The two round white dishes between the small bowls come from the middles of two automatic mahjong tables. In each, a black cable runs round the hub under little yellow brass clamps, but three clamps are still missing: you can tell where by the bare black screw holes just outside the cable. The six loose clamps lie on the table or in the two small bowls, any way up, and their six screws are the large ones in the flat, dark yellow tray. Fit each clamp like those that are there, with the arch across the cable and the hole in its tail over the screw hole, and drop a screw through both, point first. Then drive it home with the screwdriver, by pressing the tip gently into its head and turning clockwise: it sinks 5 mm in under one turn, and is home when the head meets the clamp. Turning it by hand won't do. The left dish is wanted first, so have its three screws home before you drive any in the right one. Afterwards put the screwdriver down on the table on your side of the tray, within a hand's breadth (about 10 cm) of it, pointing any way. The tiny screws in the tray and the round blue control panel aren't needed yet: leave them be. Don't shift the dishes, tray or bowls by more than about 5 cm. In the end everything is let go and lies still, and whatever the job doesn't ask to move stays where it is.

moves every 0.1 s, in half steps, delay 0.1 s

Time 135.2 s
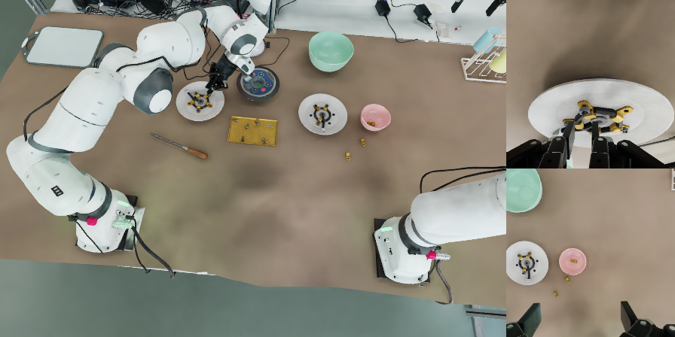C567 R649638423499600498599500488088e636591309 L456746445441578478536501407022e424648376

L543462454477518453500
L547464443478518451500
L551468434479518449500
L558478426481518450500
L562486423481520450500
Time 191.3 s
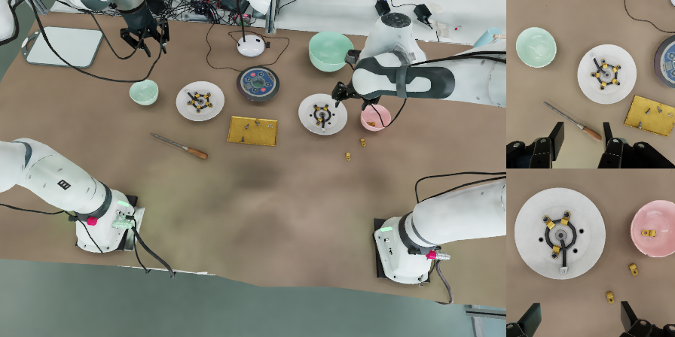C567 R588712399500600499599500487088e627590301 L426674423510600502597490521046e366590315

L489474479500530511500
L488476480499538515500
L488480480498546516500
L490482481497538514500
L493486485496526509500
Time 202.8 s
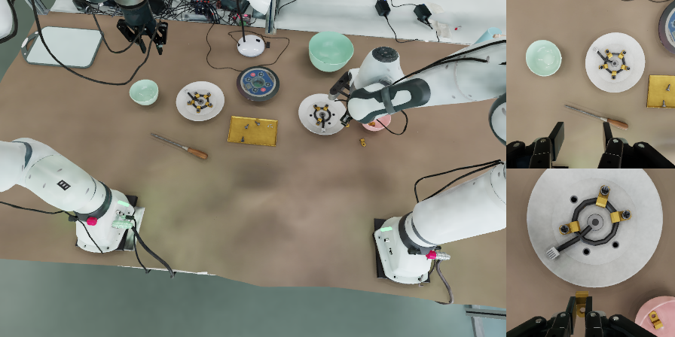C567 R592738402500600503560497580015e625594318 L424669420500600500600500493046e366590315

R475508570492444499490
R476512568494442500490
R476514564494444500490
R481510544494458500490
R483512539494460500490
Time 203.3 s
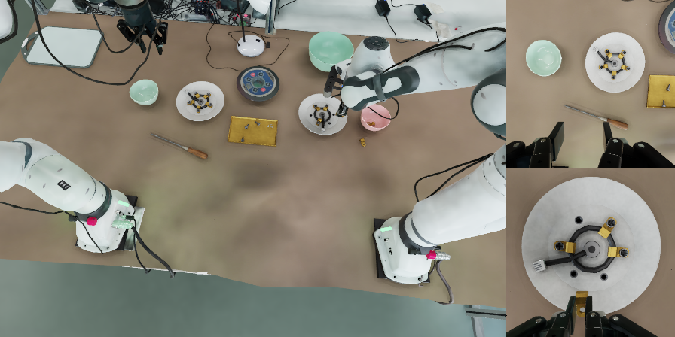C567 R589741414500600502531498595015e623598328 L424669420500600500600500493046e366590315

R485512533494462500490
R487510529494462500490
R489506524494472500490
R490506520496474500490
R492504516496476500490
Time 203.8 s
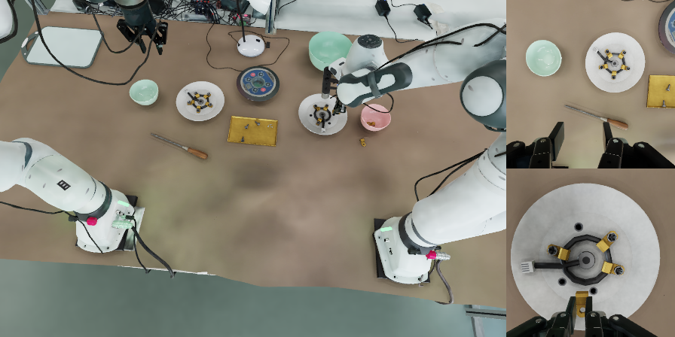C567 R587744418500600502513498599015e623601334 L424669420500600500600500493046e366590315

R492506516496474500490
R491506518495474502490
R490508520495474502490
R491506518495478502490
R492502514496484500490
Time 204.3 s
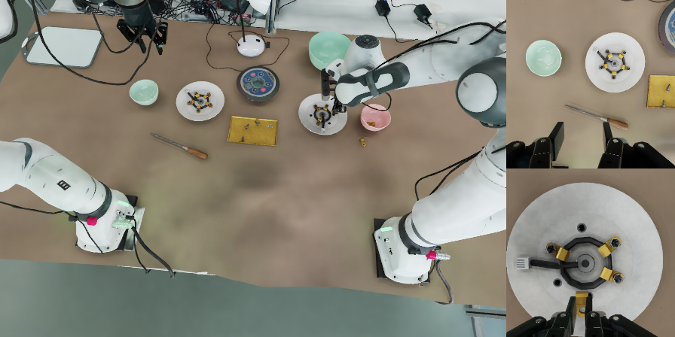C567 R587746420501600501501499600015e622603337 L424669420500600500600500493046e366590315

R492498510497488501490
R493494508497492501490
R491492507497492503490
R493492508497492503490
R493492506497494501490
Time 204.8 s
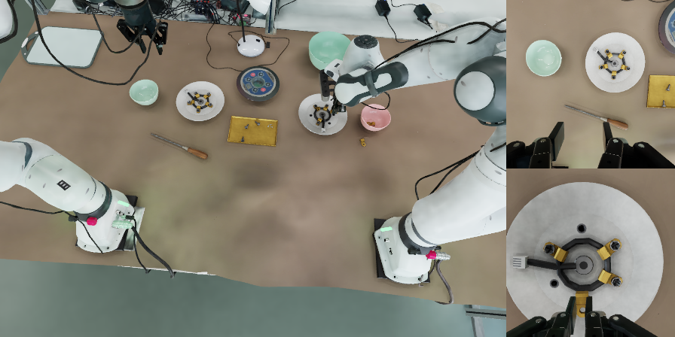C567 R587747421500600501497499600015e623604338 L424669420500600500600500493046e366590315

R497496501
hold
R497502497
R499502497
hold
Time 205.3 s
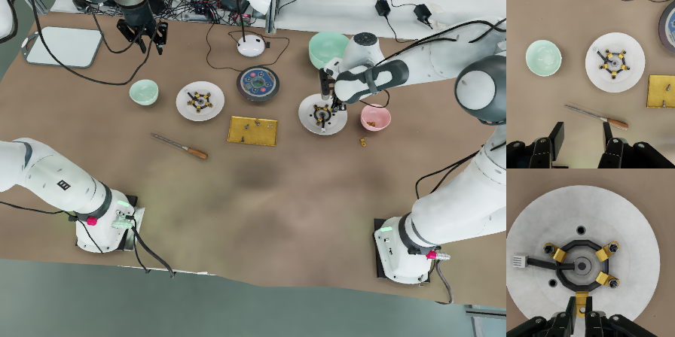C567 R586746422500600500495500600015e623604339 L424669420500600500600500493046e366590315

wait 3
R498504499
R500510500
R500516500
R499520502
R499516504
R498512506
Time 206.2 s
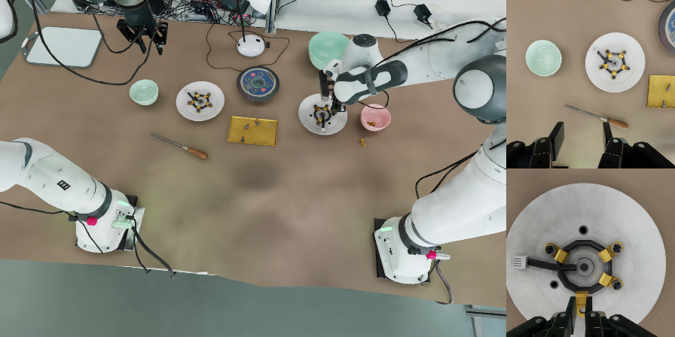C567 R586748421501600499495501600015e623605340 L424669420500600500600500493046e366590315

R500506506
R500502506
R500502506
R500502506
R500502506
R500502504
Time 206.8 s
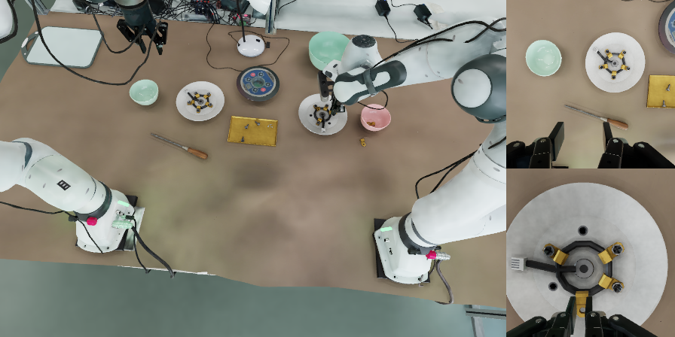C567 R586749421500600499495501600015e623605341 L424669420500600500600500493046e366590315

hold
hold
hold
hold
hold
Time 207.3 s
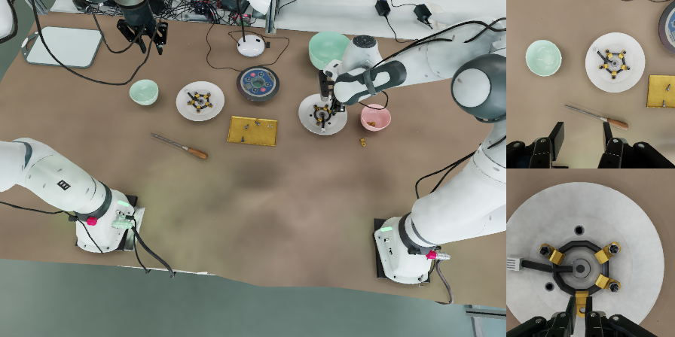C567 R586749422500600500495500600015e623606341 L424669420500600500600500493046e366590315

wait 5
R503502499
R503506499
R501506498
R501504498
hold
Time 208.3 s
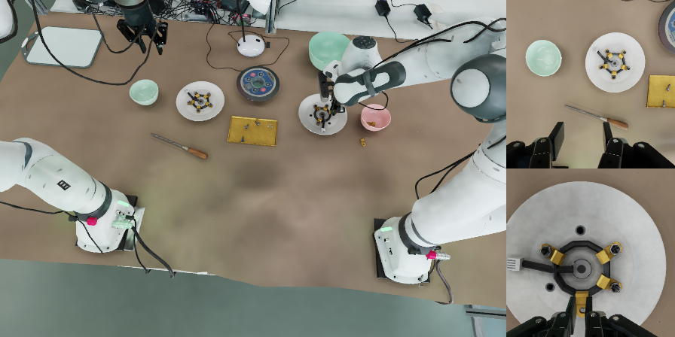C567 R586750422500600500495500600015e623606341 L424669420500600500600500493046e366590315

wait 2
R500504500
R500506500
R500508500
R501510503
R501510503
R501510503
R499506502
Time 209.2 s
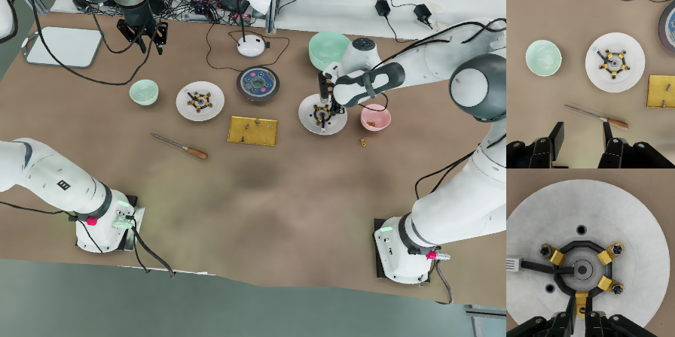C567 R586751421500600500494500600015e622606342 L424669420500600500600500493046e366590315

R499504502
hold
hold
hold
hold
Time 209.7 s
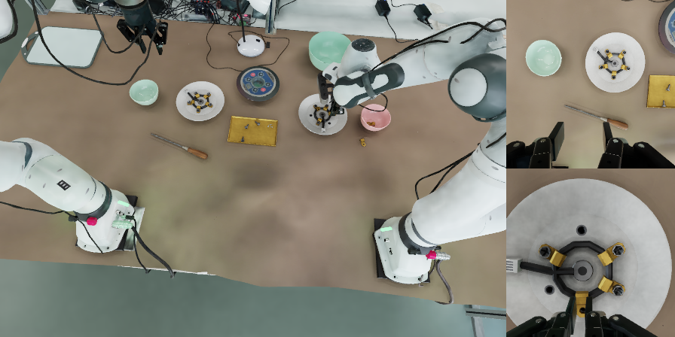C567 R586752421500600500495500600015e622606342 L424669420500600500600500493046e366590315

hold
hold
hold
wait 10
R500500500500500500514
R500500500498500499511
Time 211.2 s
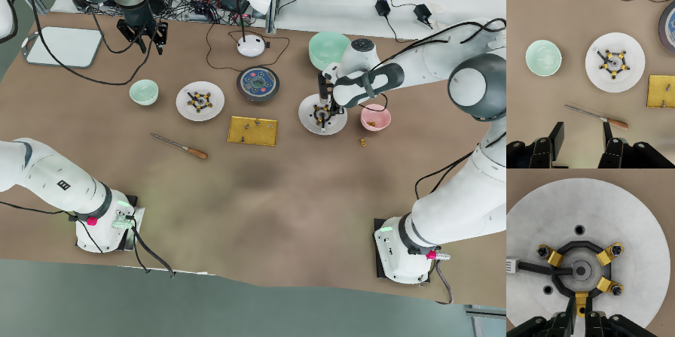C567 R586752422500600500495500600015e622607342 L424669420500600500600500493046e366590315

R500498500498500499511
hold
R501492496
R502486494
R502468494
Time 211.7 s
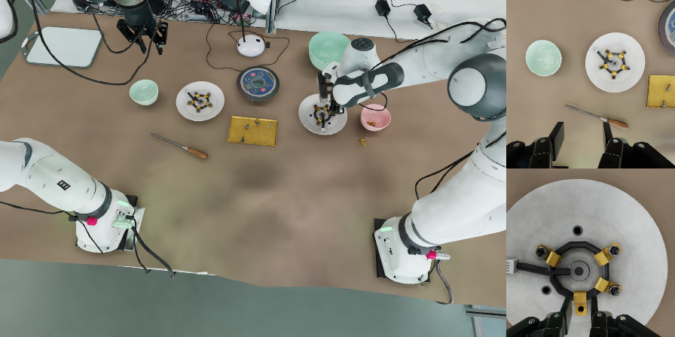C567 R586752422500600500495500600025e622607342 L424669420500600500600500493046e366590315

R502452494
R501454492
R501460487
R500470483
R500478483
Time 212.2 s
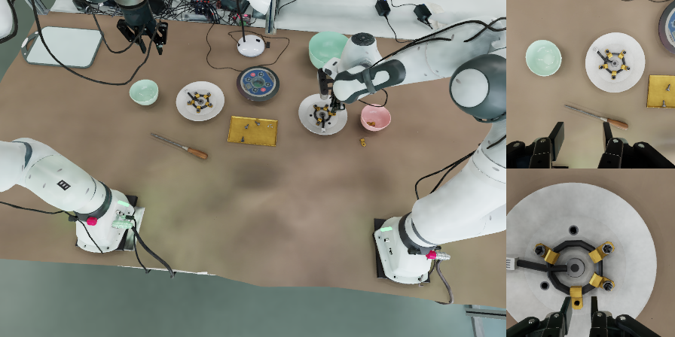C567 R586748424501600500495500600025e622606341 L424669420500600500600500493046e366590315

R500484483
R501490485
R503496486
R504500489
R504502495
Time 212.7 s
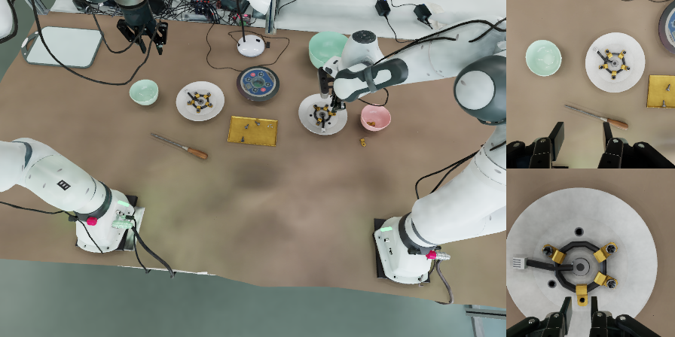C567 R586745422501600500496501600025e623604339 L424669420500600500600500493046e366590315

hold
R499500504
R496500505
R496500505
R496500505
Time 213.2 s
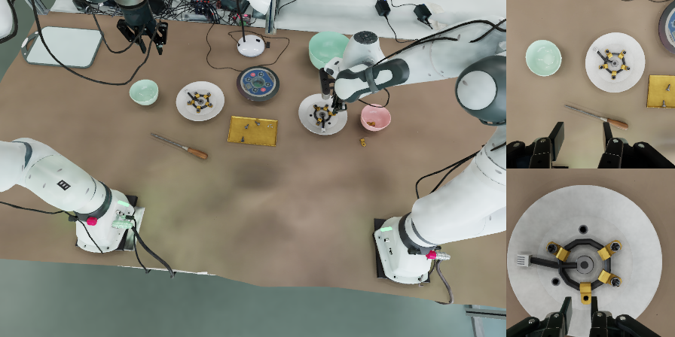C567 R586746421501600499495501600025e623604338 L424669420500600500600500493046e366590315

R498500506
R498500506
R498500506
R499502504
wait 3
R522490483503494493500
R543478465506488485500
R549476461507486481500
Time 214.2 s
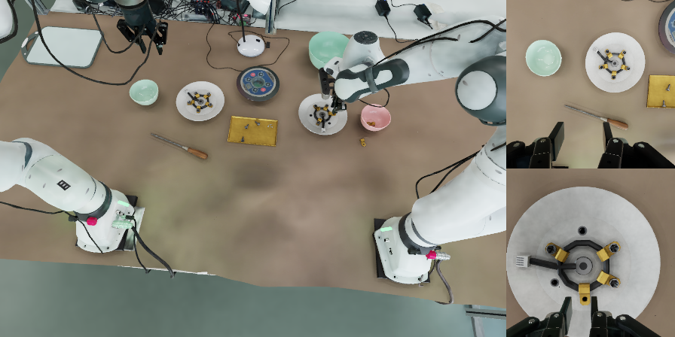C567 R586745421501600500494500600025e623603338 L424669420500600500600500493046e366590315

R568476447508484479500
R575480439507484477500
R572486442508486479500
R573494438508486479500
R576500437508486479500
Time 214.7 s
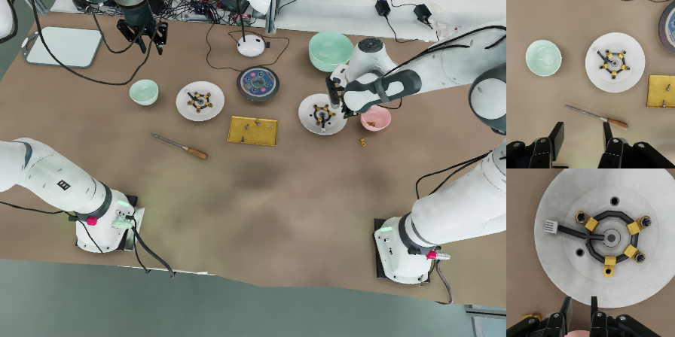C567 R597743413511599502484500599025e624599330 L424669420500600500600500493046e366590315

R567502442507490481500
R567508442508490479500
R564512445508490479500
R558514449507492481500
R542508463507496488500
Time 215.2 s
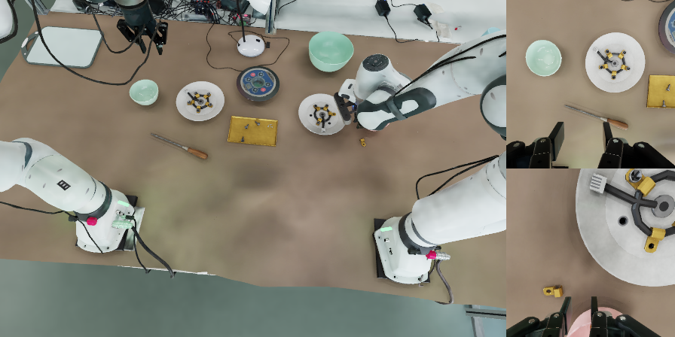C567 R609746403521598505475500597025e626596324 L424669420500600500600500493046e366590315

R532510472507496488500
R527510480509494488500
R524512483507494488500
R521514484506496490500
R518514487505496491500
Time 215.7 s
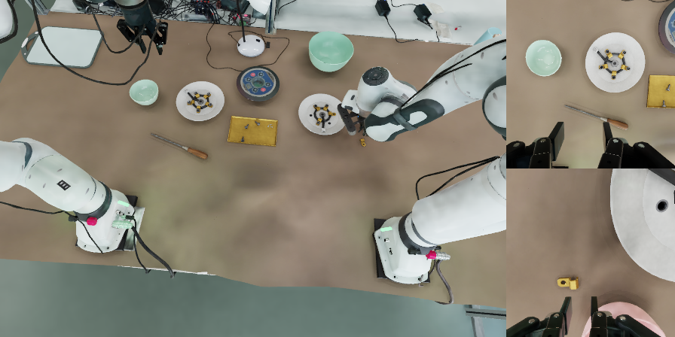C567 R615749397527596507471501596025e626596323 L424669420500600500600500493046e366590315

R516514491505498491500
R515514493505498491500
R514516492505498493500
R514518492505498493500
R510516495504498495500
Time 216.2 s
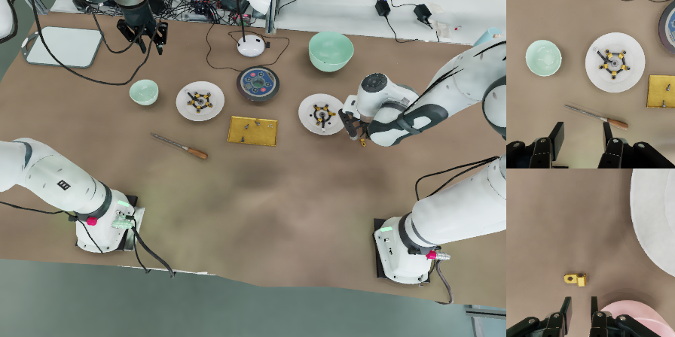C567 R618750395531595508469502595025e626596323 L424669420500600500600500493046e366590315

R505514498506500496500
R502512501
R501512503
R501512503
R501512503
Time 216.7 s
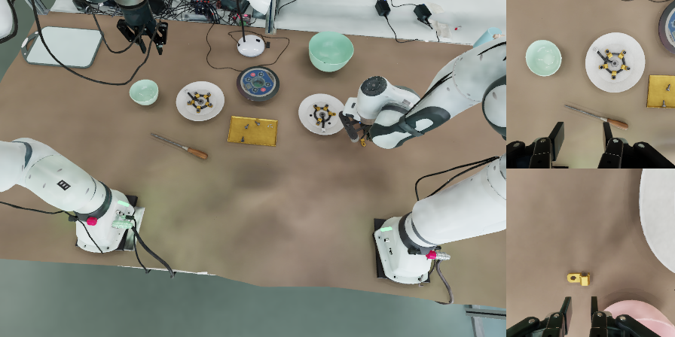C567 R618751394532594510468501595025e626596324 L424669420500600500600500493046e366590315

R501510503
R499508502
R499504502
R500500504
R500498506
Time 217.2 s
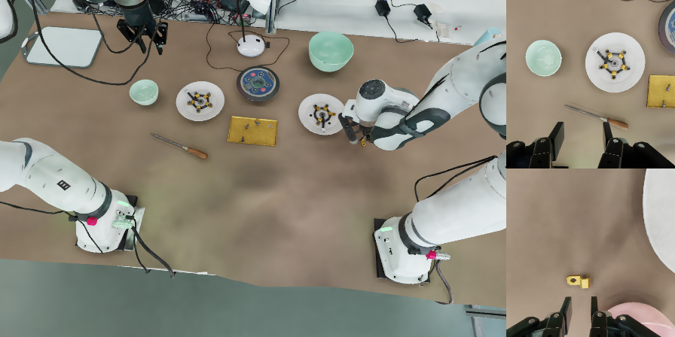C567 R619752394532594511468500595025e626596325 L424669420500600500600500493046e366590315

R500498506
R500498506
R500498506
R500498504
hold
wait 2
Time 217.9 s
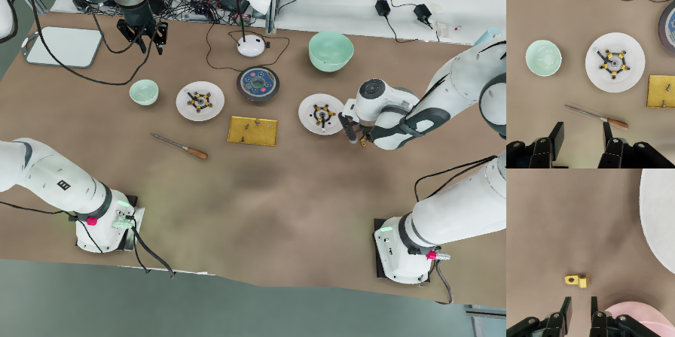C567 R619752395532594511468500595025e626596325 L424669420500600500600500493046e366590315

hold
R502508501498498499500
R502516501
R502522501498496499500
R501526503
R499524502
R499522504499498502500
R499522504
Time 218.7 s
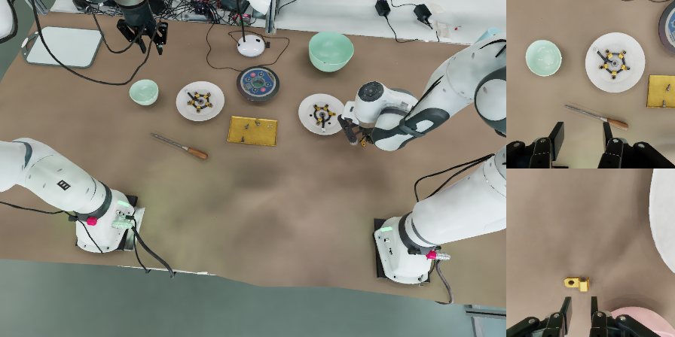C567 R619755395533594511466501594025e626598328 L424669420500600500600500493046e366590315

R497518503
R497514501
R496508500
R495504502
R495502502
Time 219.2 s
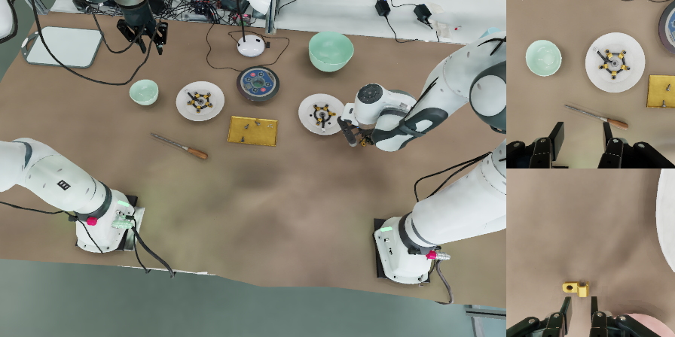C567 R620758395533594511466501594025e625599330 L424669420500600500600500493046e366590315

R496502500
hold
hold
hold
R500504500
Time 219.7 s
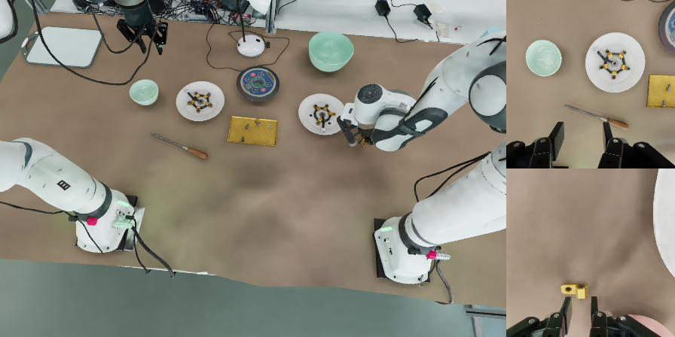C567 R619758395532594511466500594025e625599331 L424669420500600500600500493046e366590315

R502506501
R502510501
R502512501
R501512503
R501512503
R499508502
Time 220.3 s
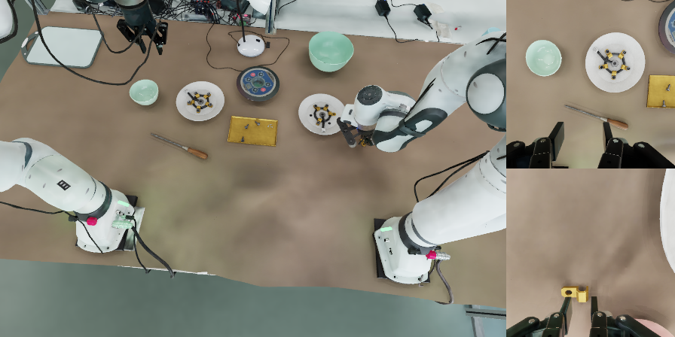C567 R619760395532594511466500594025e625600332 L424669420500600500600500493046e366590315

R499504502
hold
hold
hold
R499500502500498500475
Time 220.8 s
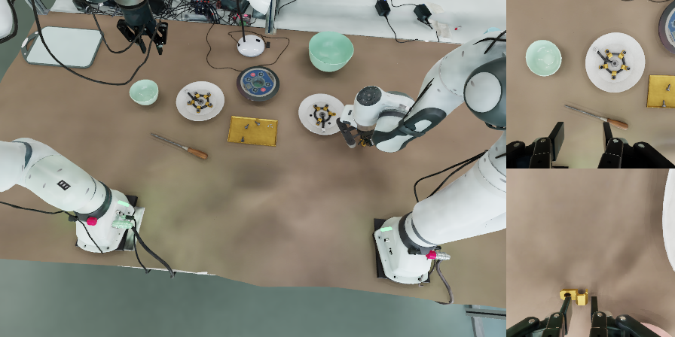C567 R619761395532594511466501594025e625600333 L424669420500600500600500493046e366590315

R499500502500498500475
R500500500500498500475
R500500500500500500487
R500500500500500500487
R500500500500500500487
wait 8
R498486499
R498472499
R487472489
R478472479
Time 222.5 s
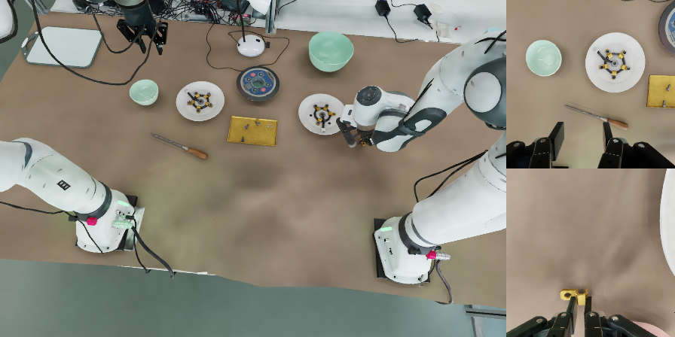C567 R619760396532594512465500594013e625600333 L424669420500600500600500493046e366590315

R473474470
R474476467
R482476463
R489476462
R493476461
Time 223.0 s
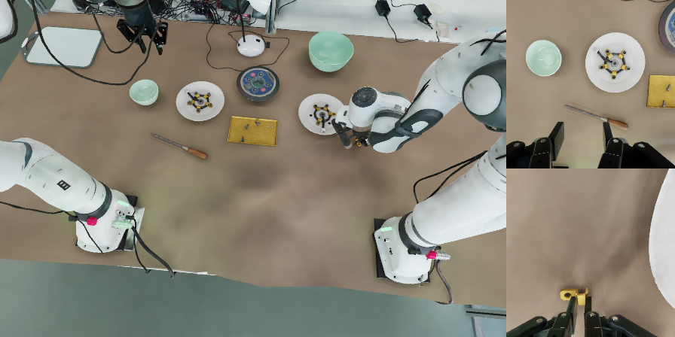C567 R614760394531594513463499593013e624600333 L424669420500600500600500493046e366590315

R493474461
R493474463
R498474467
R503474471500504496490
R508474473500504496490
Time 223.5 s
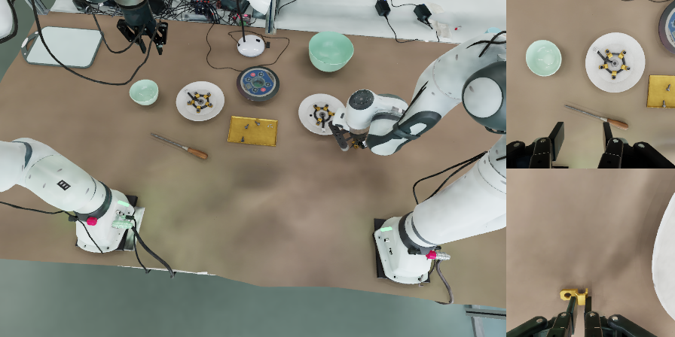C567 R611760392530594513463499593013e623600332 L424669420500600500600500493046e366590315

R512474475500506496490
R511474476500506496490
R511474476500504496490
R507474481
R505478487
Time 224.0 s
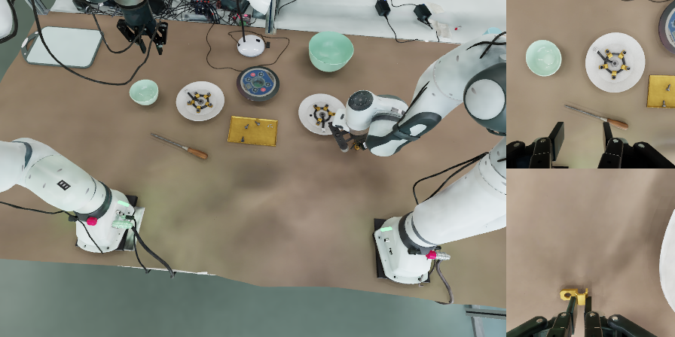C567 R611759390532594512465500594013e623599330 L424669420500600500600500493046e366590315

R504484495
R504492501
R501500503
R500506504
R500508504
